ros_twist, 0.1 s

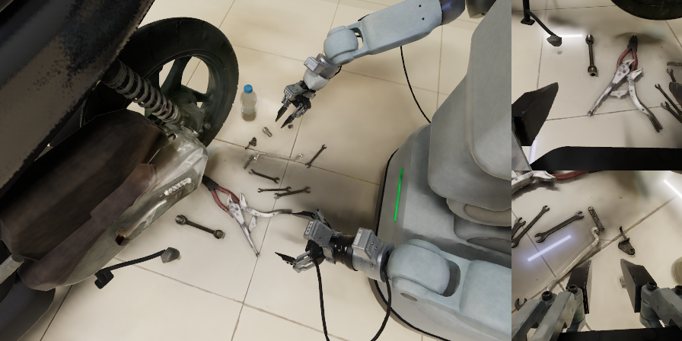R 409 -192 130, 41 49 -77, 82 -57 7, 30. L 295 200 244, 81 -13 -57, -13 -99 4, 101. Camera 297 408 956, 14 -43 -89, -95 -31 0

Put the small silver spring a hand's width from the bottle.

right_twist: {linear: {x: 0.120, y: 0.146, z: -0.128}, angular: {x: -0.24, y: 0.21, z: 0.70}}
right_gripper: {position: 0.029}
left_twist: {linear: {x: 0.000, y: 0.000, z: 0.000}, angular: {x: 0.00, y: 0.00, z: 0.00}}
left_gripper: {position: 0.101}
